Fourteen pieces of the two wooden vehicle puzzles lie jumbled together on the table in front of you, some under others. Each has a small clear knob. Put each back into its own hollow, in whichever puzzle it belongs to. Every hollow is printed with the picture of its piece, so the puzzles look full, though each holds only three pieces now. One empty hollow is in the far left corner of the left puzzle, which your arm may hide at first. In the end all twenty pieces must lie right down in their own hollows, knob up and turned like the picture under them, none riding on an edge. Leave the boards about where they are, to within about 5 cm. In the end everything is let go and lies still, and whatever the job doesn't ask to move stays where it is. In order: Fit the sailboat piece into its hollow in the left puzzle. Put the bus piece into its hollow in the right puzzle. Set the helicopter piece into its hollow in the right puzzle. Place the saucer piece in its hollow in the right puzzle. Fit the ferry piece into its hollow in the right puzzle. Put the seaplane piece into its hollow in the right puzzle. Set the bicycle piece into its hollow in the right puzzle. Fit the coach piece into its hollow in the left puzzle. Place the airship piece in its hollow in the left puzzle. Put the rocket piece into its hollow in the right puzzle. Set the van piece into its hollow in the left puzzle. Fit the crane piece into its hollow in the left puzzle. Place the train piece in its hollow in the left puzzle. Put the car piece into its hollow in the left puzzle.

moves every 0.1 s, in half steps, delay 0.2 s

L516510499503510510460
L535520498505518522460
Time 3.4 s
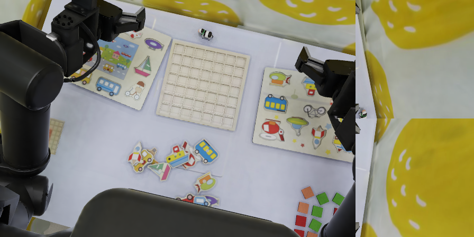C582 R579657311507559581600502490107e571653197 L471658339532559574592501460107e423653238

L556526506507534537460
L570520518512544545460
L571514526513548550460
L570512524513550550462e456418629
L563508522515552550478e466404626
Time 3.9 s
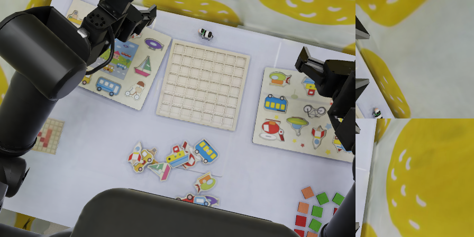C582 R579657311507559581600502490107e571653197 L484663341534564569571531437040e413644252

L557510520515552550491
L553510515515552550500
L552508511515552550500
L546506507515554550500
L542508502515554548500
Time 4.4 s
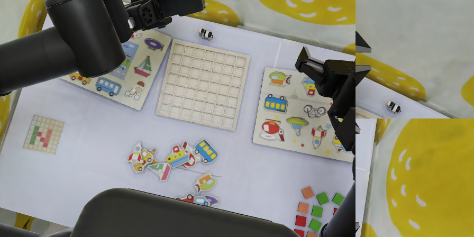C582 R579657311507559581600502490107e571653197 L499666344535571561517559421018e410622278

L534508496517554547500
L534510487514556546500
L529510478512558546500
L522510476514558544500
L519512467511558543500
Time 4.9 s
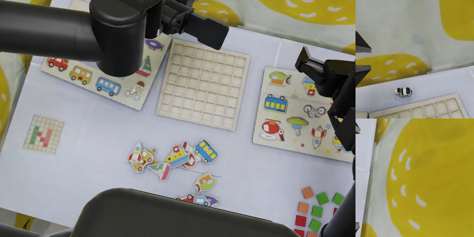C582 R579657311507559581600502490107e571653197 L510669341533579552454561436018e416602293

L513514460511558543500
L510512451511560541500
L503514442509560541500
L498514432506560540500
L497514421504560539500
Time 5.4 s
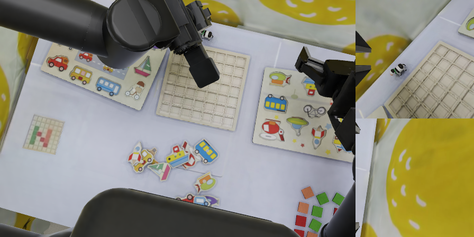C582 R579657311507559581600502490107e571653197 L513673328528586542411539478018e424586298

L490516413502560535500
L486518406502560533500
L476522396500556534500
L475522393497556532500
L471524386494554529500
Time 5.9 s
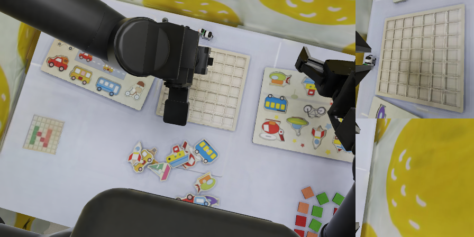C582 R579657311507559581600502490107e571653197 L511678305519593531405509529018e432576299

L466526385494550527500
L463530380493548525500
L462532378493546523500
L461538374490542522500e545548503
L460544372490540522500e542570500
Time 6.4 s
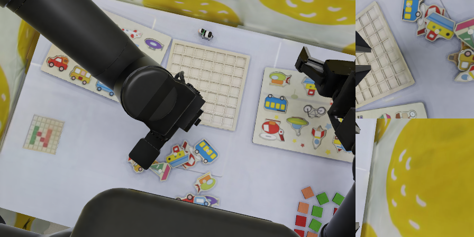C582 R579657311507559581600502490107e571653197 L503684276507598520426492567018e444576300

L470550382490532516500
L475552393490526514500
L481552424493516511500e517584488
L491548450495508506500e495586489
L498530473
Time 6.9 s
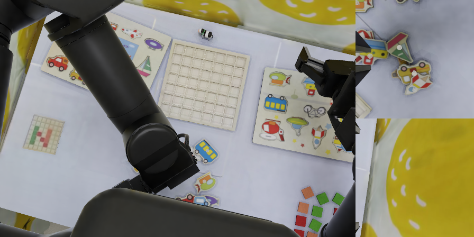C582 R579657311507559581600502490107e571653197 L495696251498599514449487585018e454589299

L499510490
hold
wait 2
L485520492497500497500
L470540484492500494500
L468538485494500500500e458542494
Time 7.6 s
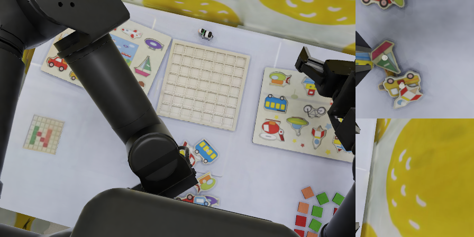C582 R579657311507559581600502490107e571653197 L495701248499599512449489585018e452599297

L484524495e466540492
L501512496
L502506499
L500502500500500500482
L500502500500500500482e489510497
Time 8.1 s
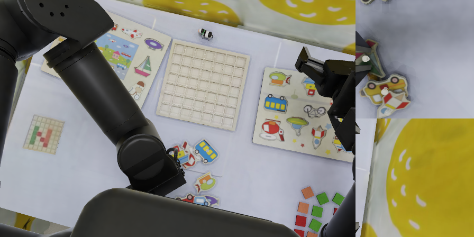C582 R579657311507559581600502490107e571653197 L491706246499600509449492586018e446605297

L499502498500500500491e489510497
L501500497500500500494
L501500497500500500494
L500500500500500500494
L500500500
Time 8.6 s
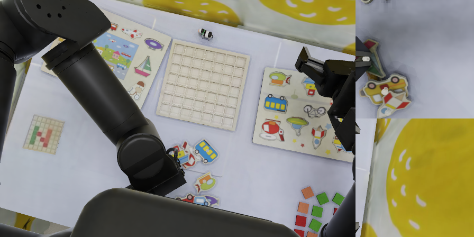C582 R579657311507559581600502490107e571653197 L491706246499600509449491586007e445605296

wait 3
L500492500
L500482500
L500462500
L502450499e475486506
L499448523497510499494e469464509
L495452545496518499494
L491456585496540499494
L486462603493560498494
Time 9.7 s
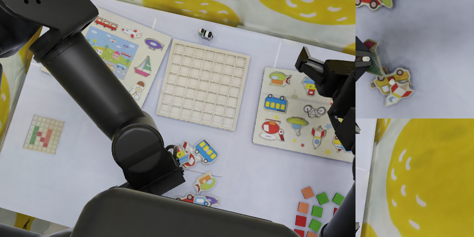C582 R579657311507559581600502490107e571653197 L490697248499600507454493588007e441600298

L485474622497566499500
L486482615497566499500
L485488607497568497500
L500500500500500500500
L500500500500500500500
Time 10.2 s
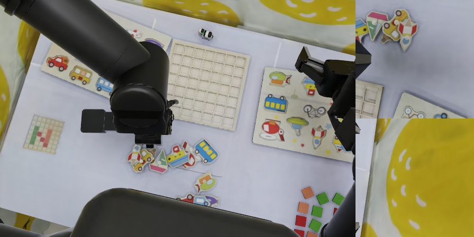C582 R579657311507559581600502490107e571653197 L485691274503600498515502599000e439580300

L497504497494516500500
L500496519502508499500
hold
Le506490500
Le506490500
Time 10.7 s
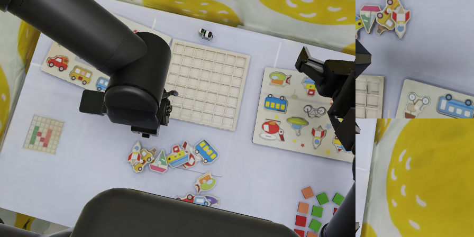C582 R579657311507559581600502490107e571653197 L485691274503600498515502599000e438578300

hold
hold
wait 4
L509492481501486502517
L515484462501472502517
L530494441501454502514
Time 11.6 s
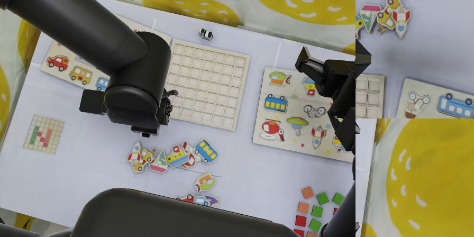C582 R579657311507559581600502490107e571653197 L485690273502600498511501599002e439579300

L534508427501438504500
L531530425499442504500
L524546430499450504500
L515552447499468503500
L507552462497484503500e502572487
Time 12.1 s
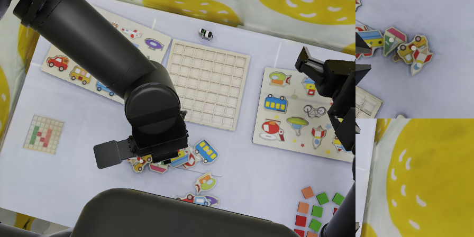C582 R579657311507559581600502490107e571653197 L494693258500600502464498593016e442588300

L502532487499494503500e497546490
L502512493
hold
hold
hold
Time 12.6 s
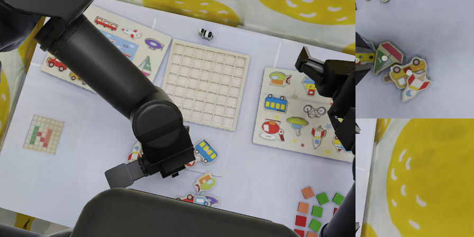C582 R579657311507559581600502490107e571653197 L494700253498600500458499591016e443599298

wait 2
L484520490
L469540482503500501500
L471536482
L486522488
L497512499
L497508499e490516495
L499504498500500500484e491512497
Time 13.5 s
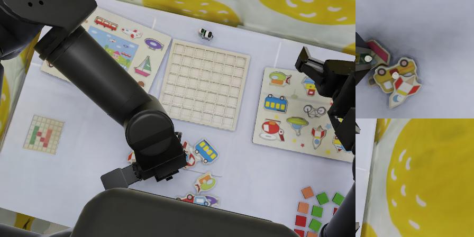C582 R579657311507559581600502490107e571653197 L491706251498600501458498591016e441603297

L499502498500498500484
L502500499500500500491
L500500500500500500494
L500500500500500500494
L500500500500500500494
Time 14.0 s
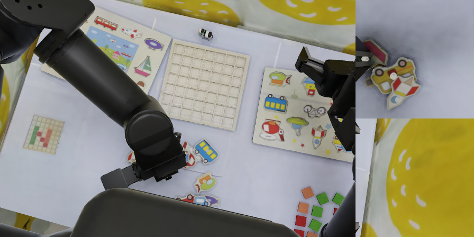C582 R579657311507559581600502490107e571653197 L490707251498600501458498591007e440605297

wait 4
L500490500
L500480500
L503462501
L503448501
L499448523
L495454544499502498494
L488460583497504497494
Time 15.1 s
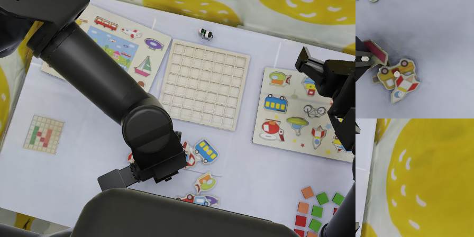C582 R579657311507559581600502490107e571653197 L490698252497600500458498591007e438599298

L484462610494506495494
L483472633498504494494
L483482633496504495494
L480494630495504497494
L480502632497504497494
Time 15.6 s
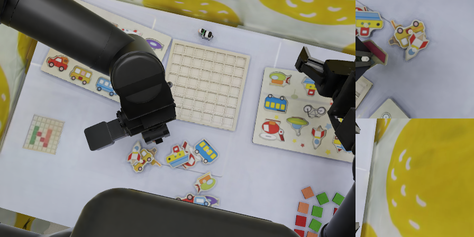C582 R579657311507559581600502490107e571653197 L485691275501600493464507593007e429586299

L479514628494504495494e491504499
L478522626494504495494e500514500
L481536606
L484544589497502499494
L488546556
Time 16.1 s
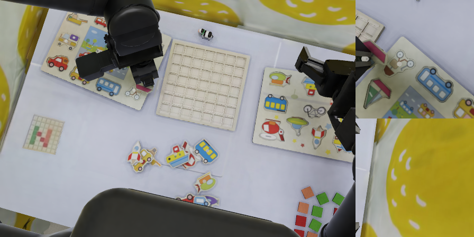C582 R579657311507559581600502490107e571653197 L481694304504599489468512594007e427584299

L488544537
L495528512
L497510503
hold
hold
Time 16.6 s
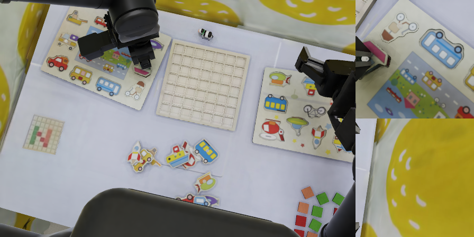C582 R579657311507559581600502490107e571653197 L479703315505599487469513594007e432589299

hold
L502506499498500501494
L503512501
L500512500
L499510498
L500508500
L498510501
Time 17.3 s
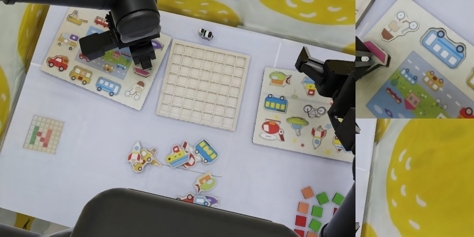C582 R579657311507559581600502490107e571653197 L479704316505599487469514594007e433590299

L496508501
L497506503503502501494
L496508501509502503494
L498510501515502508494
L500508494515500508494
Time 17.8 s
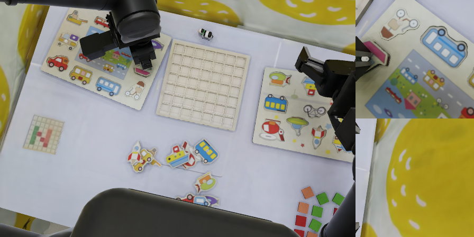C582 R579657311507559581600502490107e571653197 L479705317504599490469511595007e433591299

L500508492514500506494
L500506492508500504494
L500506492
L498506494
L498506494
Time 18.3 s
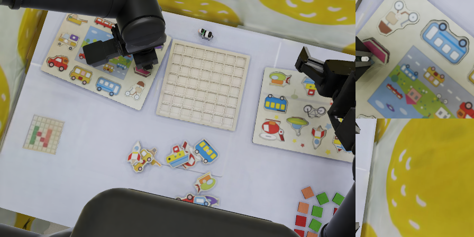C582 R579657311507559581600502490107e571653197 L479706317499600500469500595007e434591299

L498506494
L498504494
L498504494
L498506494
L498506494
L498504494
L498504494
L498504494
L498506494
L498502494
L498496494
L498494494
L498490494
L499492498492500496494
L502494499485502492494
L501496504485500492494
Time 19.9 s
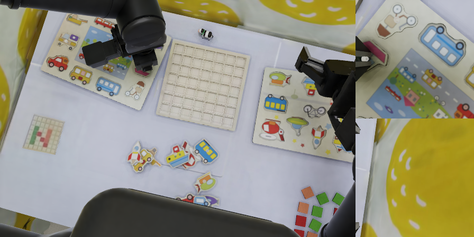C582 R579657311507559581600502490107e571653197 L479705315499600497469502595007e433591299

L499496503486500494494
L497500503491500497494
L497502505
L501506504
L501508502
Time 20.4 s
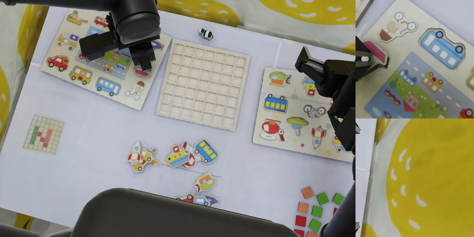C582 R579657311507559581600502490107e571653197 L479705315504599486470515594007e433590299

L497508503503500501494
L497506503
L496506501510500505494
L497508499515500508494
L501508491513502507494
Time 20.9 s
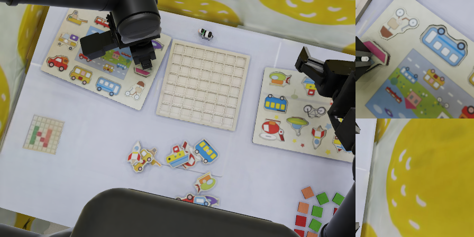C582 R579657311507559581600502490107e571653197 L479705317503599490469510595007e434591299

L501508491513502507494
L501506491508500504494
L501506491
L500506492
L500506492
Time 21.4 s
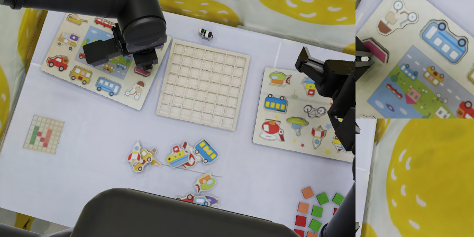C582 R579657311507559581600502490107e571653197 L479706317499600499469500595007e434591299

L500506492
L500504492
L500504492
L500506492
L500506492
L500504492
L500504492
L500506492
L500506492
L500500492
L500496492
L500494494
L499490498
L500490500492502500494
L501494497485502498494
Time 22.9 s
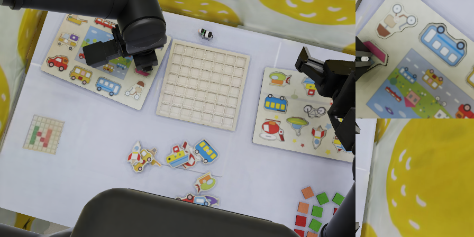C582 R579657311507559581600502490107e571653197 L479705316498600499470501595007e434591299

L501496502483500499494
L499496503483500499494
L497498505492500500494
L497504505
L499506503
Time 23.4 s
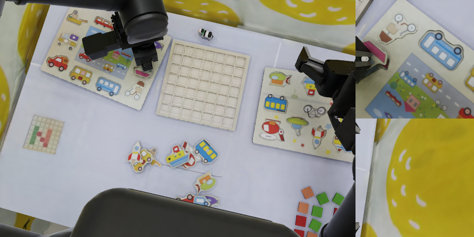C582 R579657311507559581600502490107e571653197 L479704315500599485470515594007e437591300

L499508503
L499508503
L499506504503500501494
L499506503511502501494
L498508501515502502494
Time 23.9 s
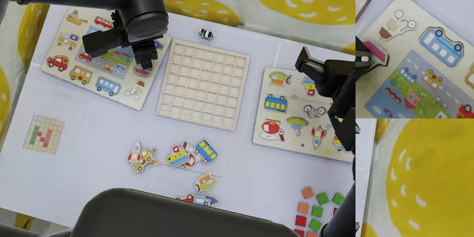C582 R579657311507559581600502490107e571653197 L479705316499599485470514594007e437591300

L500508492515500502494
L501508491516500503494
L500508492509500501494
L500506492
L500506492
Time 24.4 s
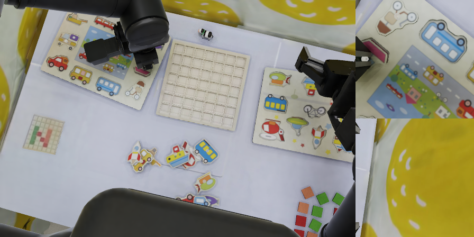C582 R579657311507559581600502490107e571653197 L479706317497600499471500596007e435591299

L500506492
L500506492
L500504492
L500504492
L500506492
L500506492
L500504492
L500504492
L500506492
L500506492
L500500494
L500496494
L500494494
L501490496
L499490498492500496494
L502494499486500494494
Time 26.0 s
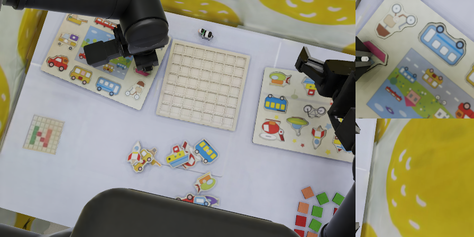C582 R579657311507559581600502490107e571653197 L479706316497600498471501596007e435591299

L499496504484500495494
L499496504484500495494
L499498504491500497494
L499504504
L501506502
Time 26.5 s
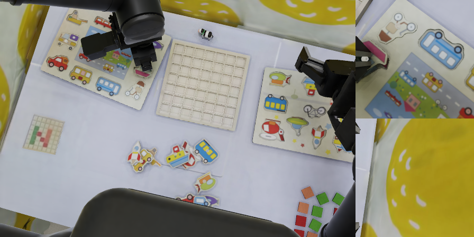C582 R579657311507559581600502490107e571653197 L479705315502599485471515595007e435591300

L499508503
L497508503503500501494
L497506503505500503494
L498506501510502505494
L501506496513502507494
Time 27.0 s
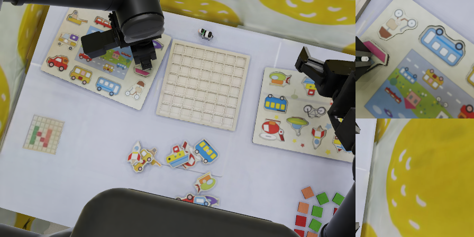C582 R579657311507559581600502490107e571653197 L479705316502599486471514595007e435591299

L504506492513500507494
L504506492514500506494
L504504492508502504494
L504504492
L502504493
